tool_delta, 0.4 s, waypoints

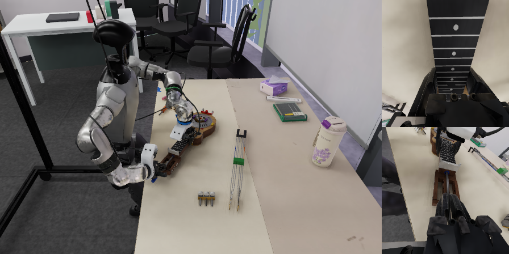R -102 729 751, 50 48 72, 87 -25 -43, 5. L -26 742 903, 0 100 -1, -90 0 44, 44. Camera 768, 0 59 81, 100 0 0

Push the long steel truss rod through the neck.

R507500511501500499495 L500500500500500500485
